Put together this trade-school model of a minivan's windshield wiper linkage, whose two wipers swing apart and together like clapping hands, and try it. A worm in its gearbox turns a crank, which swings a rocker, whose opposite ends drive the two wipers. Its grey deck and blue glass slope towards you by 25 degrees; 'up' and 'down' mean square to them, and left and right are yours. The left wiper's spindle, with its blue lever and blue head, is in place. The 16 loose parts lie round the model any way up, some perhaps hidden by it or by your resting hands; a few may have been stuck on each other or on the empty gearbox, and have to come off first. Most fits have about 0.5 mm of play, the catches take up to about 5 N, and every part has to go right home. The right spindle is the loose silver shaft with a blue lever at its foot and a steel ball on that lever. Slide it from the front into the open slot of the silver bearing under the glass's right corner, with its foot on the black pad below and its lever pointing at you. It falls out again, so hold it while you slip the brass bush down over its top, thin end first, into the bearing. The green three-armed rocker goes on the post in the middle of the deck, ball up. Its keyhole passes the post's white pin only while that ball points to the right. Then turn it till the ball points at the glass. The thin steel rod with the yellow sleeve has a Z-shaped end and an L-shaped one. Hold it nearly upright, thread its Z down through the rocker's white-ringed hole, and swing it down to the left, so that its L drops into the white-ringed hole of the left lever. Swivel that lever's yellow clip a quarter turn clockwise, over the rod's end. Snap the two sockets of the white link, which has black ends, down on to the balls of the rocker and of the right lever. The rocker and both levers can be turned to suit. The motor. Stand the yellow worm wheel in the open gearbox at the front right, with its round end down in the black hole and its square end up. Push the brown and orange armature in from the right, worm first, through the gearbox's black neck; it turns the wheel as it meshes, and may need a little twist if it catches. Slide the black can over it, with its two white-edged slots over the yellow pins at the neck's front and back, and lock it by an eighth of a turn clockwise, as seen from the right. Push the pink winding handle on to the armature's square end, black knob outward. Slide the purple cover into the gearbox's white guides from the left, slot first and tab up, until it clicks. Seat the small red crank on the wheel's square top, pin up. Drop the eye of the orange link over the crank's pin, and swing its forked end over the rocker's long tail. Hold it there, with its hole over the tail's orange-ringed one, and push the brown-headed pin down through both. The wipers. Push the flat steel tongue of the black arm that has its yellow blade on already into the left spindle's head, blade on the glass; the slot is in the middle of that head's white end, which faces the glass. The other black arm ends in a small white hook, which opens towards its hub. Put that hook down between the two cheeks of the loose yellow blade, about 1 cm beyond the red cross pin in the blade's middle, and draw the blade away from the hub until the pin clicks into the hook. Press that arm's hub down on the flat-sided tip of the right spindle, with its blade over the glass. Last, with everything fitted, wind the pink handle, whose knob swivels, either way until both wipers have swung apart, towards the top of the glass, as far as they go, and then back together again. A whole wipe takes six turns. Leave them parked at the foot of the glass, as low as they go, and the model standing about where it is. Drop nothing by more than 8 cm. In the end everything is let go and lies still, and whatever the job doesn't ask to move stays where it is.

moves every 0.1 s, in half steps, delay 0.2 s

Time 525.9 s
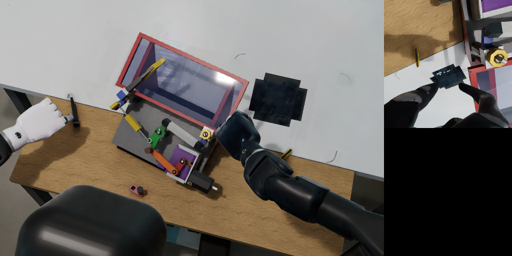C566 R526779367522589540425489565026e581727297 L418806390506587549585470543031e349774314

R554560490499506496500e523556467 L505520532510510522500
R554562490499506496500e521560468 L508522529509510520500
R551582489494508496500 L511524526509510520500e517484538
R546590493492508496500 L512526523508510523500e515478539
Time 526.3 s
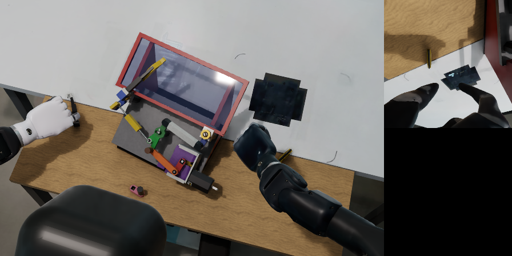C566 R536788366526587541426491567026e586735292 L418811396496584554592482535031e352772321

R535574505499506496500 L507522527510510524500
R529574509499506496500e496566495 L504516530510508518500
R524578509496508495500e490572497 L506524525505508515500
R522584501492510496500 L508528518503508514500e519486530
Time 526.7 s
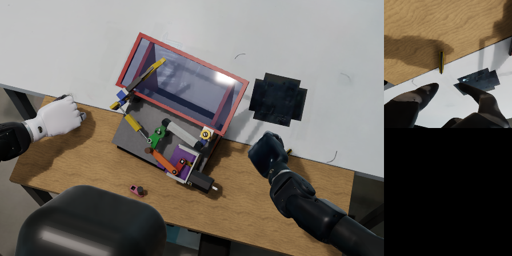C566 R546801367532586539429494571026e587743289 L419816401487579560596494528031e355770327

R511580496491506499500 L506524517503504508500e515484526
R506554506 L501518516
R503540509e492542496 L497516516
R504532507e494540494 L499518509
